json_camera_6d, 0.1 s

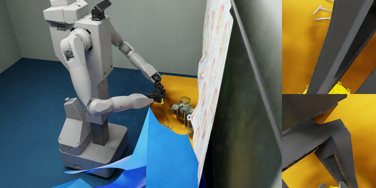R 162 23 2060, 48 -8 87, 85 30 -44, 11. L 168 60 2086, 14 90 -42, -99 9 -13, 45. Base. Camera 1303, 0 -83 -56
{"right": {"position": [0.162, 0.023, 2.060], "rotation": [0.228, -0.950, -0.213, 0.847, 0.301, -0.438], "gripper": 0.011}, "left": {"position": [0.168, 0.060, 2.086], "rotation": [0.081, -0.431, -0.899, -0.987, 0.090, -0.133], "gripper": 0.045}, "base": [0.000, 0.000, 0.000]}

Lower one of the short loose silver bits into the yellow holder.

{"right": {"position": [0.147, 0.035, 2.037], "rotation": [0.305, -0.944, -0.124, 0.834, 0.328, -0.443], "gripper": 0.010}, "left": {"position": [0.168, 0.060, 2.086], "rotation": [0.083, -0.432, -0.898, -0.987, 0.090, -0.134], "gripper": 0.035}, "base": [0.000, 0.000, 0.000]}
